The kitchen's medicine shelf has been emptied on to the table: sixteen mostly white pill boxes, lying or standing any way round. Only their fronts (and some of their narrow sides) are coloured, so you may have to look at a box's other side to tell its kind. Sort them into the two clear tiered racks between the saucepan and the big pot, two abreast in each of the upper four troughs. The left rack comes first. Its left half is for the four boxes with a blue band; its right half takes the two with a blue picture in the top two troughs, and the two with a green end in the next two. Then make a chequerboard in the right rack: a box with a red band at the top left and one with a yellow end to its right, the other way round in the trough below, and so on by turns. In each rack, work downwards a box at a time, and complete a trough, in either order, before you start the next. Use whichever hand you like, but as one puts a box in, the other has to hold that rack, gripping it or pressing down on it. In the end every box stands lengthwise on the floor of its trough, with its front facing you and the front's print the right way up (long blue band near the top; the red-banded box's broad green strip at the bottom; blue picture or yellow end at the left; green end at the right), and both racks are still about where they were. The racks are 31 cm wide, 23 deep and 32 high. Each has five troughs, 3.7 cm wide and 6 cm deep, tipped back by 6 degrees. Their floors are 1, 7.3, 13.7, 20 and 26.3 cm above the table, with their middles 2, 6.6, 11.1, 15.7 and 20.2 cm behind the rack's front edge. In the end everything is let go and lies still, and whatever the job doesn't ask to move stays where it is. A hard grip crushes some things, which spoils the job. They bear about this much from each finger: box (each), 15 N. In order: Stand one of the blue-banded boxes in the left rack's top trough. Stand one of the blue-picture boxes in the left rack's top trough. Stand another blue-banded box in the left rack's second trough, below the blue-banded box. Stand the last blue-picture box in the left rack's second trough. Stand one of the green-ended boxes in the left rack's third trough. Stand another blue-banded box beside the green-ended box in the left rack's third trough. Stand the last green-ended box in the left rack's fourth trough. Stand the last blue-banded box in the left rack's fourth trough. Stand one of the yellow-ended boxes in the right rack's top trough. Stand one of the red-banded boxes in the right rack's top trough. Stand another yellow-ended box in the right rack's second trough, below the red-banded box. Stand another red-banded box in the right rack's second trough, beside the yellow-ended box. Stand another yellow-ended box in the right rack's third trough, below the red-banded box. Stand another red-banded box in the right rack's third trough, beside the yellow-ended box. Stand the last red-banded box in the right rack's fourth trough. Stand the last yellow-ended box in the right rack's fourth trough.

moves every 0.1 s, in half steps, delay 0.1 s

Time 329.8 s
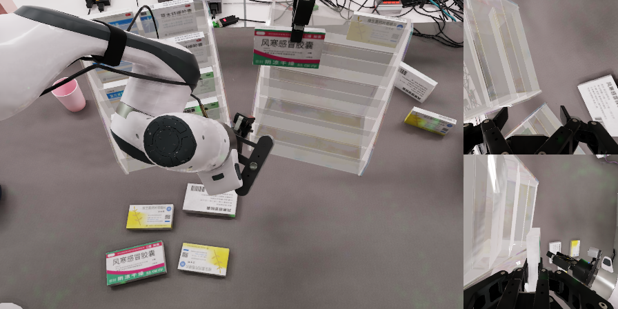C559 R533607383490596475487474404018e612551307 L505666356526584547451553431089e404543293

R546462576526514490500 L528576564478538510500
R548468578528514490500 L532580564476540510500
R548474584530514492500 L532582556476540508500
R548478584530514492500 L532578548476538506500
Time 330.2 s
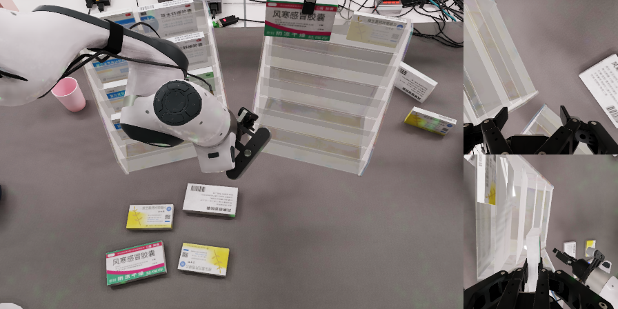C559 R539600395491599489482488402018e612551306 L505676364526591533434542438089e403550304

R536488560522512492500 L530558534482526502500
R534494554520510492500 L528546522486520500500
R532500552520510492500 L524534512490516500500
R534502552520510494500 L520528506492514502500
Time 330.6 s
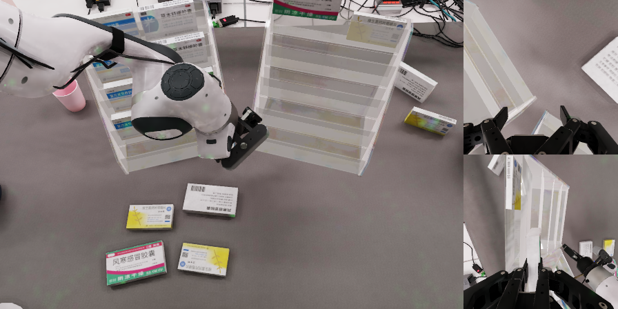C559 R543597405492600501478499402018e613550306 L506684368528593524426536444089e401558314

R530504538514510494500 L516520506494510502500
R530512528512510494500 L514514508494506500500
R528516522512508492500 L510510510494504500500
R528520520512508492500 L510508510
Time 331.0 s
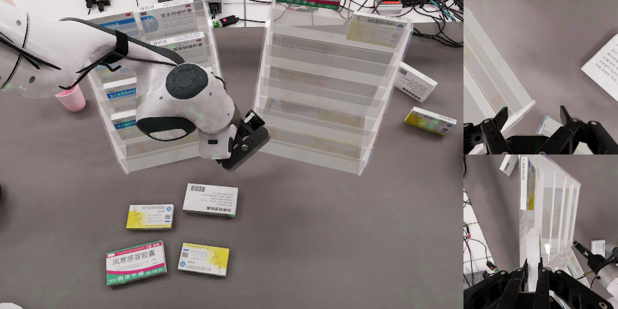C559 R544597410492599507476505403018e614550306 L507685367528594522424535446089e401560316

R528520516510508494500 L508508510
R528520512508508494500 L508510510
R528518512508508494500 L508510508
R528518512508508494500 L506508506
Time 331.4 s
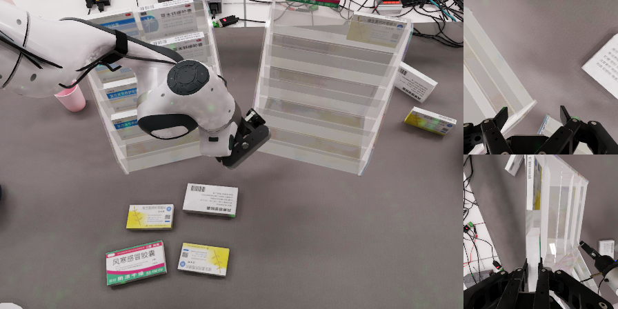C559 R546599414492599512474509404018e614549305 L508686368528594520423534446089e401561316

R526516510508506494500 L506506502
R524514506506506494500
R524512502504506494500
R522510500502506494500 L498496498
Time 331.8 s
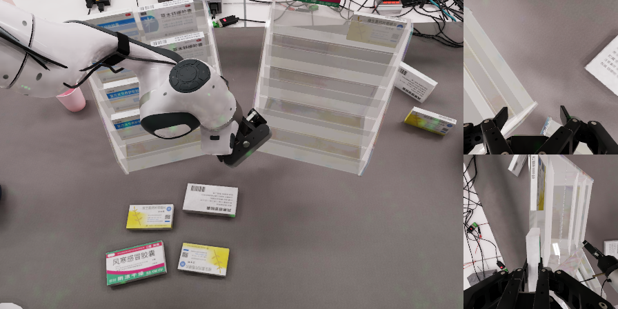C559 R546599415493599514474512404018e615548304 L509687369528594519423534446089e401563318

R522510498502506494500 L496496498
R520510498502506494500 L496496500
R516508498 L496496500
R510506498 L496496500
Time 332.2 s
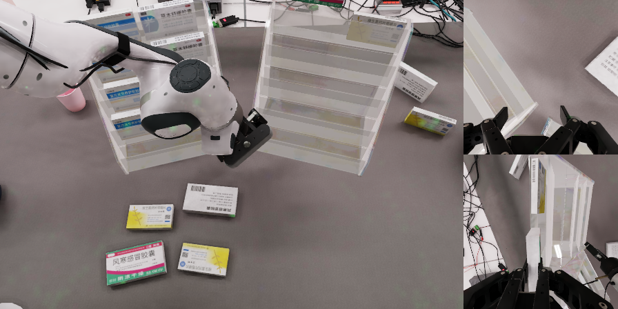C559 R549600415495599515472513405018e615547304 L509687369529594519423534446089e401563318

R504502498 L496496500
L496496500
L496496500
L496496500
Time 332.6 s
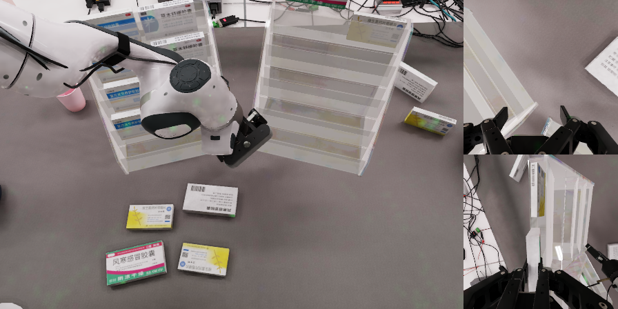C559 R549601415496599515471514405018e616546303 L509687369528594519423534446089e401563318

L496496500
L496498498
L496500498
L496500496
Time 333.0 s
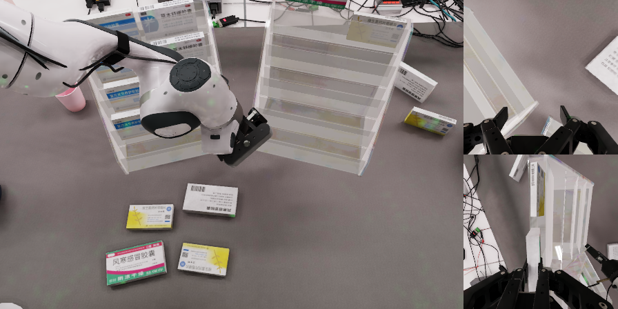C559 R549601415496599515471514405018e616546303 L509686369528594519423534446089e401563318

L496502496
L496502496
hold
hold
hold
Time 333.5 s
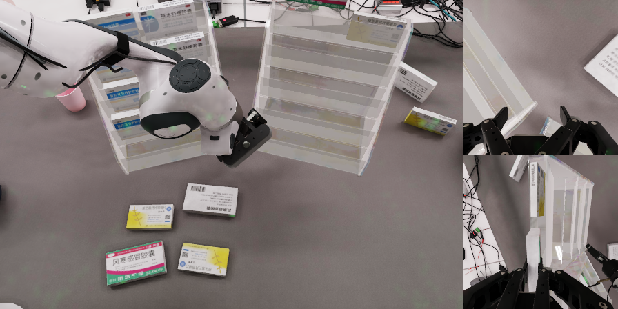C559 R549601415496599515471514405018e616546303 L508686368528594519423534446089e401563317

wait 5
L504506500
L504512500
L504516500
L506520500
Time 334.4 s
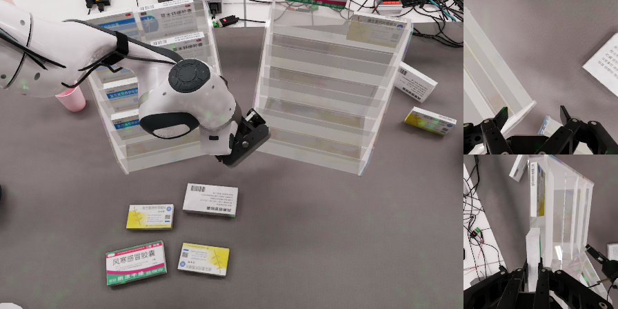C559 R549601415496599515471514405018e616546303 L507687369527594519423533446089e401562317

L508520500
L512522500
R498512502498500502500 L512524500
R500526502494500502500 L514526500
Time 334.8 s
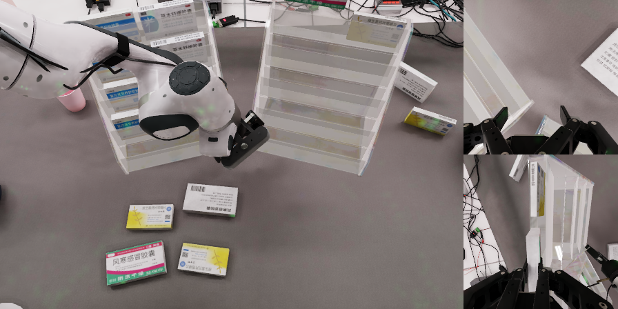C559 R549601415496599515471514405018e616547303 L507689369526594520422533446089e402563317

R500538502492500502500 L516524498
R498544500490500504500 L516522498
R496544498488500504500 L516520498
R494542496488500506500 L516520498
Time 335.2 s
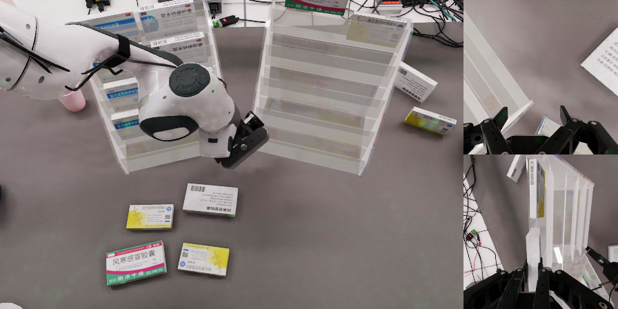C559 R550607416497599512471511405018e615548305 L507689369527594520422533446089e402563317

R492528494490500506500 L516520498
R492524494490500506500 L516520498
R490520492492500508500 L514520500
R490520492492500508500 L510520502
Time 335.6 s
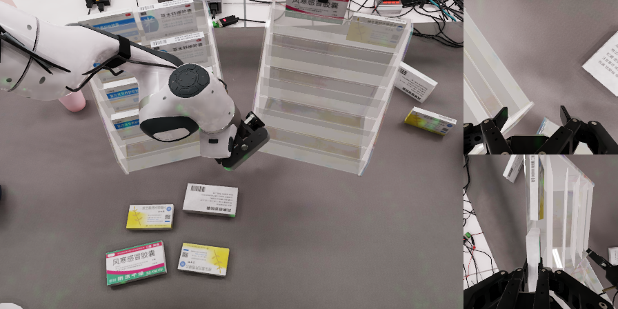C559 R551612416497600510470508405018e615550307 L508689368528594520423534446089e403563317

R490514490494500508500 L506518502
R490514490494500508500 L504518502
R492514490494500506500 L502518500
R492518488494500506500 L500518498
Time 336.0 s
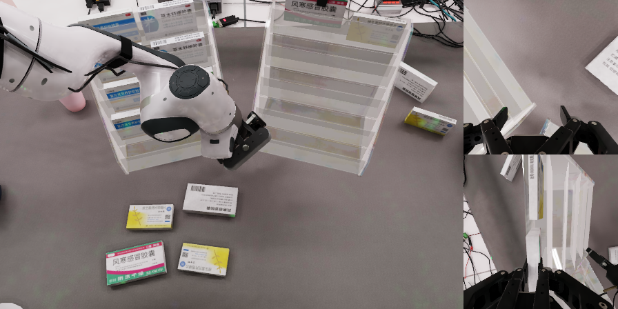C559 R550614417497600509470507405018e615551308 L509689369529594520423535446089e403564318

R492520488496500506500 L498518498
R494518488496500506500 L496518498
R494514486496500506500 L496518498
R496508486496500506500 L496518498
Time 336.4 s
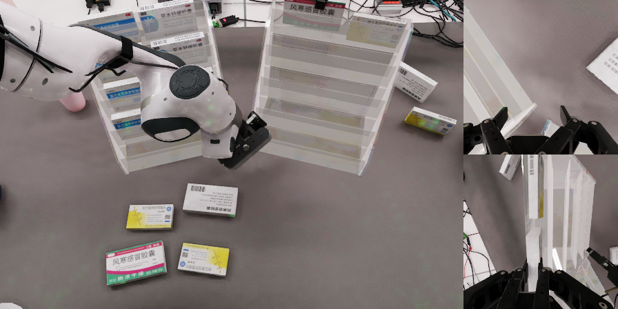C559 R550616417497600508470507405018e615551309 L509689369529594520424535446089e403564318

R496506486496500506500 L496518498
R498504486496500506500 L496518498
R498504486496500506500 L496518498
R500504486 L496518498
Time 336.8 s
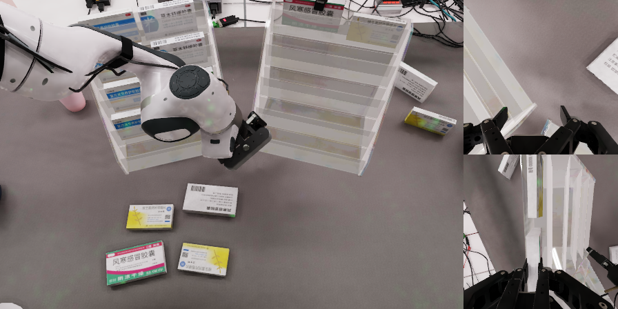C559 R549617417496600508470506405018e615551309 L509689369529594520424535446089e403564318

R502500488 L496518498
R504496488 L496518498
R504494490 L496518498
R504494494 L496518498
